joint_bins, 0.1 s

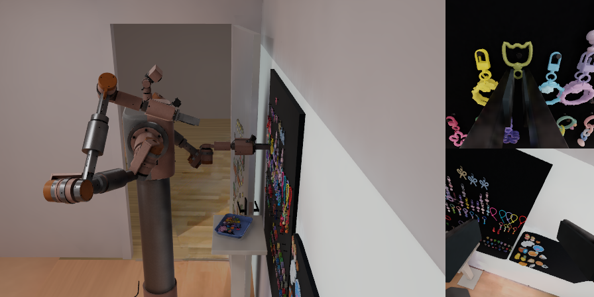R joints 149 30 -54 -117 126 96 25, 173 -486 1822, 94 -1 -35, 9 -96 27, 78. L joints 39 98 -12 -95 36 85 -73, 552 5 1540, 99 -14 -1, -14 -99 1, 8. Camera 102 -1767 2194, 12 93 -34, 99 -13 0

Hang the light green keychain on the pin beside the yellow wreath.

128 128 128 128 128 128 128 255 127 128 128 131 128 125 125 0
